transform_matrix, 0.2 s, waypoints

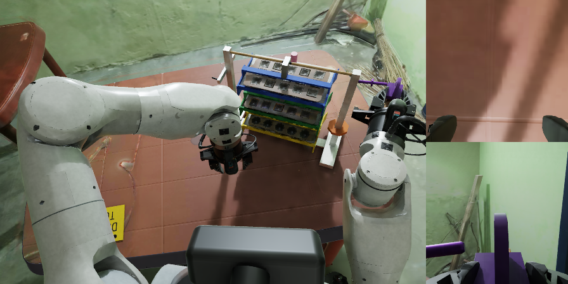R 502 -307 282, 93 -35 -6, -35 -94 2, 32. L 399 75 113, 0 1 -100, -20 98 1, 57. Camera -4 -11 851, 54 17 -82, 9 -99 -14
right matrix: 0.066 -0.349 0.935 0.502 -0.001 -0.937 -0.350 -0.307 0.998 0.022 -0.062 0.282; gripper: 0.032
left matrix: -0.980 -0.201 0.002 0.399 -0.201 0.980 0.006 0.075 -0.003 0.005 -1.000 0.113; gripper: 0.057

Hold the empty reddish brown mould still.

right matrix: 0.056 -0.343 0.938 0.503 -0.007 -0.939 -0.343 -0.301 0.998 0.013 -0.055 0.282; gripper: 0.000
left matrix: -0.980 -0.201 0.001 0.399 -0.201 0.980 0.006 0.076 -0.002 0.006 -1.000 0.113; gripper: 0.056
